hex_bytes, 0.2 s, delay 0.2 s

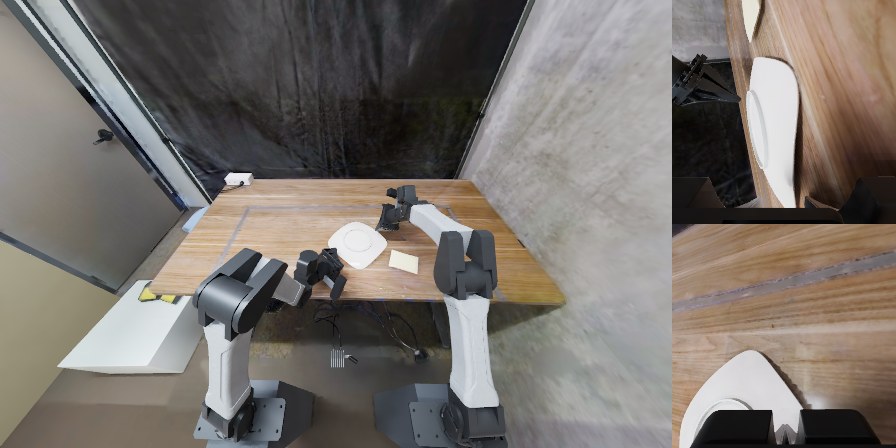R 166 605 541, -39 73 56, 90 43 7, 0. L -25 621 431, 65 38 66, -28 92 -26, 40. Camera 650, -1 72 69, 100 2 0

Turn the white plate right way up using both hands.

7EA7FE8138007F9802FFF80080080080080080073A
